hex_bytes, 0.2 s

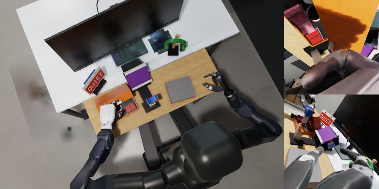R 335 1239 323, -99 8 10, 4 -55 84, 32, tips 16 91 171, 17 140 186, 0 92 117, -19 97 120, -36 104 117. L -128 1287 190, 49 73 48, -27 -39 88, 54, tips -5 85 166, -4 154 177, 10 97 113, 24 100 112, 41 104 109. Camera 1456, 0 98 20, 100 0 0

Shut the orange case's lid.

80080080080080080097B8008008008008008008008008008008008008008008007F871983E801802800604800800800800800800800800800800800800800800800
